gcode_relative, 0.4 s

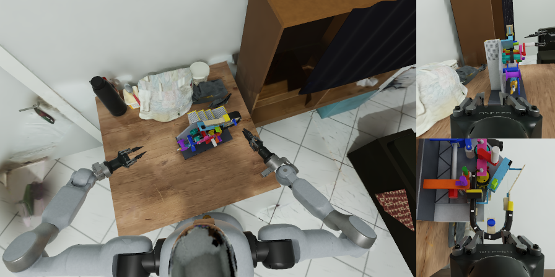R 512 -229 189, 82 57 2, -3 0 100, 33. L 461 289 173, 51 -82 -25, -86 -49 -13, 30. Camera 78 -21 1264, 36 -2 -93, -8 -100 -1

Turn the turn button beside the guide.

T1 G91 G1 X-11.5 Y-7.8 Z-0.2 A0.0 B0.0 C0.0 S33.8
T2 G91 G1 X0.0 Y0.0 Z0.0 A0.0 B0.0 C0.0 S29.2
